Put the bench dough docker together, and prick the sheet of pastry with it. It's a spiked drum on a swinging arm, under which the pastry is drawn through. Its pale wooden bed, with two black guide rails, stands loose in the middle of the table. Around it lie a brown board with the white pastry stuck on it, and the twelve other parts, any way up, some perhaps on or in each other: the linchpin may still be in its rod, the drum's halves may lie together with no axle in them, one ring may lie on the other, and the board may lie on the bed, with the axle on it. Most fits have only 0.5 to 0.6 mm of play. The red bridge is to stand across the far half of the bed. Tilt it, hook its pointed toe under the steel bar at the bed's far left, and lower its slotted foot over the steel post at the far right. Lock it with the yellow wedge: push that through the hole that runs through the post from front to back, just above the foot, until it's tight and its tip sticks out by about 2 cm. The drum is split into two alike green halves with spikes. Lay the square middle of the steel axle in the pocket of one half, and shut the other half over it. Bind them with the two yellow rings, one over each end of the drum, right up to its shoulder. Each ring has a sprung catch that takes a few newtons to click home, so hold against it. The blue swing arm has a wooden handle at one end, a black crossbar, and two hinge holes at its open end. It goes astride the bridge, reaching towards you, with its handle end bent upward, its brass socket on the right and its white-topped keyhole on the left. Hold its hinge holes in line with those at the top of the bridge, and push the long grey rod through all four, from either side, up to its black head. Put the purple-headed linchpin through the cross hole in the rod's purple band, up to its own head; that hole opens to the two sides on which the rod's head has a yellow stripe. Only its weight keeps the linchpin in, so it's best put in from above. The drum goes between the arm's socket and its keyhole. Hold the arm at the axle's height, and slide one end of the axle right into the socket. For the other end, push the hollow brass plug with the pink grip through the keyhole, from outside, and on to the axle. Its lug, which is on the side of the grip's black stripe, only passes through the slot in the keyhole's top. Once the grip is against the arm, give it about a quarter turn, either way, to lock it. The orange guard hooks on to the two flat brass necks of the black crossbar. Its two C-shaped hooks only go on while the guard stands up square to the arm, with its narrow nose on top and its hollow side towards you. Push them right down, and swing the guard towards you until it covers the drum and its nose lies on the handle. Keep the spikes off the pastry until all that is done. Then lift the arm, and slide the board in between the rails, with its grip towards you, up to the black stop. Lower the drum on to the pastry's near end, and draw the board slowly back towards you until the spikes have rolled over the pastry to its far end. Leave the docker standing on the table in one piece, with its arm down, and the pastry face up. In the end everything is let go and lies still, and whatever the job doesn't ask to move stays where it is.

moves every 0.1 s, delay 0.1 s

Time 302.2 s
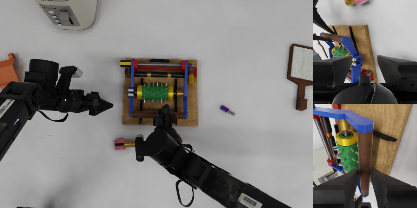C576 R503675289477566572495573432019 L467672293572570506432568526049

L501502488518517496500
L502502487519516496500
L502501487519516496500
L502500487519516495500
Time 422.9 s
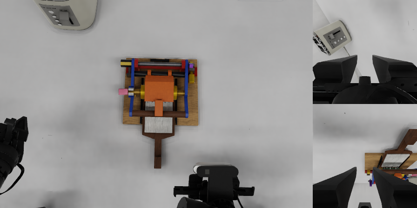C576 R534659250498583556400495504030 L422646278501565576457569442030

hold
hold
hold
hold
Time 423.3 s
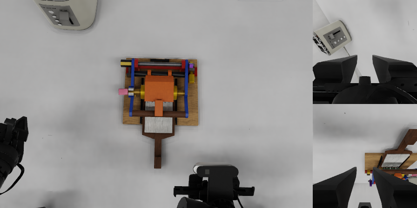C576 R534659250498583556400495504030 L422646278501565576457569442030

hold
hold
hold
hold
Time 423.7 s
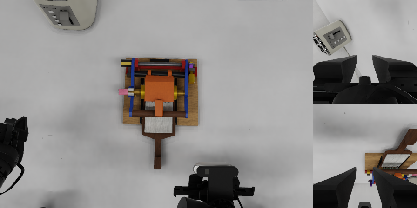C576 R534659250498583556400495504030 L422646278501565576457569442030

done
